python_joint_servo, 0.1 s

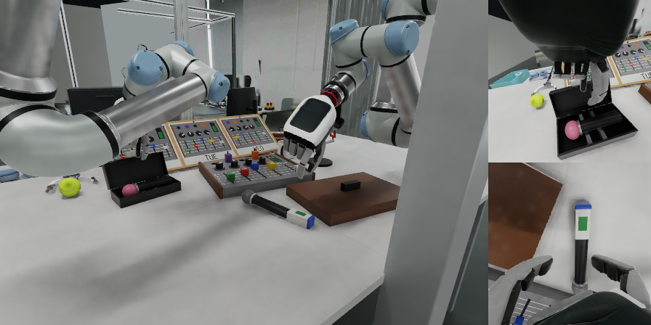R joints 4 -44 131 -251 -99 187, 108 25 149, 17 4 -99, -25 97 0, 47, tips 29 100 208, 30 161 208, 11 102 144, -14 105 142, -31 108 141. L joints -38 -124 -114 82 64 86, 561 357 138, -3 0 -100, 99 14 -3, 40, tips -30 95 212, -33 148 214, -14 98 148, 10 103 143, 26 109 141. Camera -361 557 398, 78 -54 -31, -57 -82 0
right.servo_j([0.062, -0.762, 2.283, -4.373, -1.735, 3.261])
right.gripper.move(0.047)
right.move_thumb(0.029, 0.100, 0.208)
right.move_index(0.030, 0.161, 0.208)
right.move_middle(0.011, 0.102, 0.144)
right.move_ring(-0.014, 0.105, 0.142)
right.move_little(-0.031, 0.108, 0.141)
left.servo_j([-0.664, -2.164, -1.982, 1.424, 1.119, 1.503])
left.gripper.move(0.040)
left.move_thumb(-0.030, 0.095, 0.212)
left.move_index(-0.033, 0.148, 0.214)
left.move_middle(-0.014, 0.098, 0.148)
left.move_ring(0.010, 0.103, 0.143)
left.move_little(0.026, 0.109, 0.141)

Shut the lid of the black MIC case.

right.gripper.move(0.054)
right.move_thumb(0.029, 0.101, 0.208)
right.move_index(0.030, 0.160, 0.208)
left.servo_j([-0.826, -2.276, -1.941, 1.494, 1.311, 1.561])
left.gripper.move(0.047)
left.move_thumb(-0.030, 0.096, 0.212)
left.move_index(-0.033, 0.147, 0.214)
